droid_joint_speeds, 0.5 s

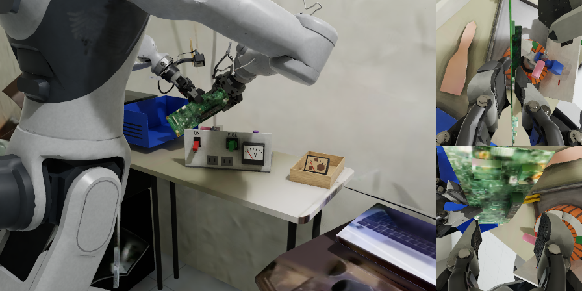R joints -27 -46 17 -97 24 23 35, 449 -21 187, 25 71 -66, 18 -70 -69, 63. L joints -116 65 114 -98 32 -18 -64, 441 58 180, 28 -72 -64, -71 -60 37, 4. Camera -517 -756 445, 75 58 -32, 61 -79 0

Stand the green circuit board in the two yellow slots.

[-0.08, 0.34, -0.15, -0.50, -0.52, 0.07, -0.39, 0.00, -0.72, 0.26, 0.51, 0.43, 0.16, 0.12, -0.36, 1.00]
